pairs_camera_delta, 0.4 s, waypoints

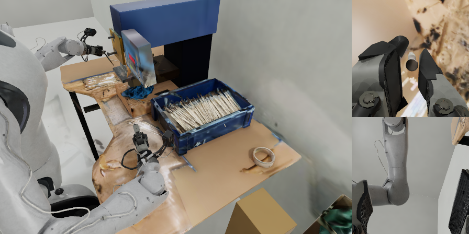R -152 55 868, -32 -73 60, 8 61 79, 63. L -450 -403 1352, 46 -15 87, 88 24 -42, 7. Camera 751, 0 -75 -66

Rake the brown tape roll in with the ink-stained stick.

R: position x=+1 y=-1 z=-2 rotation rx=+0.8 ry=-2.2 rz=+4.2 grip=+1 | L: position x=+3 y=-18 z=+17 rotation rx=+2.1 ry=-3.8 rz=-1.4 grip=-7
